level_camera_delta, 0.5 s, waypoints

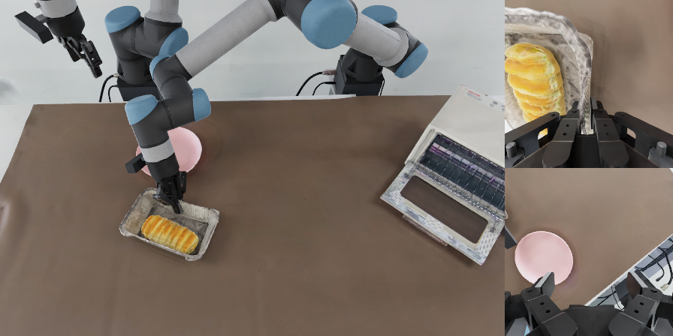R -408 595 716, 0 100 1, -75 0 66, 85. L -192 857 462, 23 86 -46, 37 37 85, 7. Camera 905, 1 82 57, 100 -1 0

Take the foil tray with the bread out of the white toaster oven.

L500515502500500500501
